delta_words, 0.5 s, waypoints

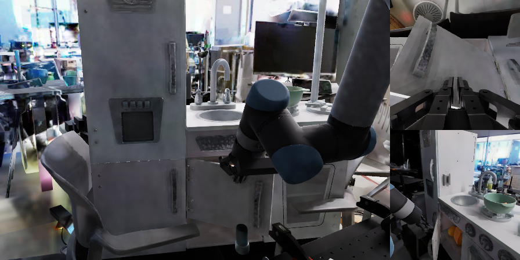R 113 336 781, -9 82 57, -99 0 -15, 7. Camera 494, 0 26 96, 100 0 0

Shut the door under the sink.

R right 29 down 3 away 79 tipaway 0
